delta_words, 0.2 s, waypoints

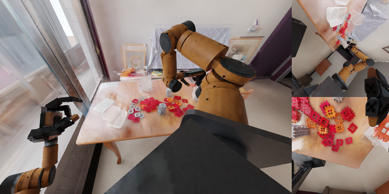R 422 486 713, 20 97 -14, -95 23 21, 51, tips -94 -74 149, -111 -133 150, -79 -142 149, -38 -90 42, -19 -109 35. L -334 357 302, 97 -2 26, -26 -10 96, 69, tips -93 70 152, -117 143 154, -92 160 151, -37 91 42, -18 109 35. Base. Head -38 42. Camera 685, 0 66 75, 100 0 0

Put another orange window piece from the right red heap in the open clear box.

R right 18 up 16 near 5 tipnear 2 cw 5 close 2t500499500i500500501m500500500r500500500l500500500 L right 0 close 1t500500500i500500500m500500500r500500500l500500500 B500500500
